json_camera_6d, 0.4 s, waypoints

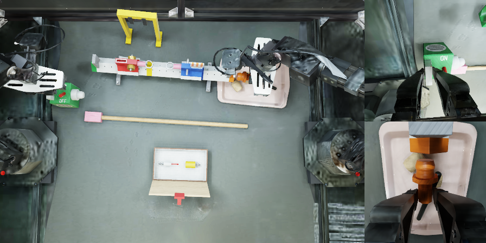R 206 -130 854, -8 12 99, 8 -99 12, 17. L -370 -85 814, -1 10 99, 100 3 0, 12. Camera 897, 1 -10 -99
{"right": {"position": [0.206, -0.130, 0.854], "rotation": [-0.993, -0.087, -0.074, 0.077, -0.989, 0.123], "gripper": 0.017}, "left": {"position": [-0.370, -0.085, 0.814], "rotation": [0.033, -0.994, 0.101, 0.999, 0.034, 0.003], "gripper": 0.012}}

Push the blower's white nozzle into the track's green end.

{"right": {"position": [0.207, -0.130, 0.853], "rotation": [-0.993, -0.084, -0.083, 0.073, -0.989, 0.127], "gripper": 0.000}, "left": {"position": [-0.370, -0.118, 0.788], "rotation": [0.029, -0.994, 0.104, 1.000, 0.029, 0.004], "gripper": 0.000}}
